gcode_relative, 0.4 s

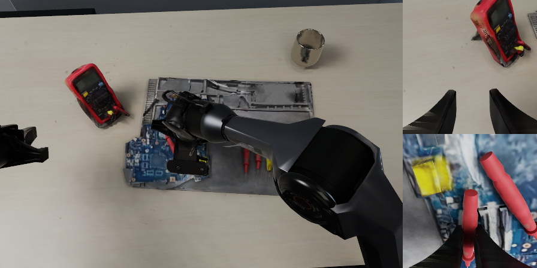R 334 1 25, 25 -3 -97, 20 98 2, 9. L 286 311 166, 72 -14 -68, -19 -98 0, 29. Camera -18 -3 715, 46 -2 -89, -4 -100 0

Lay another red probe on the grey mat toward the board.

T1 G91 G1 X0.1 Y1.4 Z28.0 A0.1 B-0.1 C0.1 S1.3
T2 G91 G1 X0.0 Y0.0 Z0.0 A0.0 B0.0 C0.0 S29.4
